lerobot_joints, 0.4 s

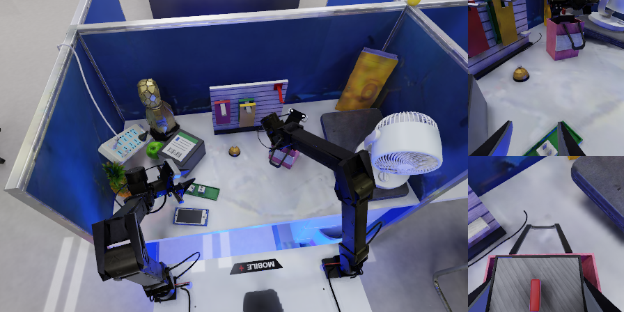R joints 25 116 92 -38 45 55, 481 -205 146, 60 -49 -63, -65 -76 -3, 72. L joints 10 87 36 12 67 38, 338 201 141, 46 -85 -25, -88 -47 0, 40. Camera -131 96 939, 56 -7 -83, -12 -99 0
{"right_j1.pos": 25.4, "right_j2.pos": 115.9, "right_j3.pos": 92.2, "right_j4.pos": -37.6, "right_j5.pos": 44.6, "right_j6.pos": 55.1, "right_grip.pos": 82, "left_j1.pos": 9.8, "left_j2.pos": 86.8, "left_j3.pos": 36.3, "left_j4.pos": 12.1, "left_j5.pos": 66.8, "left_j6.pos": 37.7, "left_grip.pos": 46}

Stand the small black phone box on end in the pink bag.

{"right_j1.pos": 25.2, "right_j2.pos": 117.2, "right_j3.pos": 91.2, "right_j4.pos": -36.4, "right_j5.pos": 43.9, "right_j6.pos": 54.5, "right_grip.pos": 35, "left_j1.pos": 9.8, "left_j2.pos": 86.8, "left_j3.pos": 36.3, "left_j4.pos": 12.1, "left_j5.pos": 66.8, "left_j6.pos": 37.7, "left_grip.pos": 46}
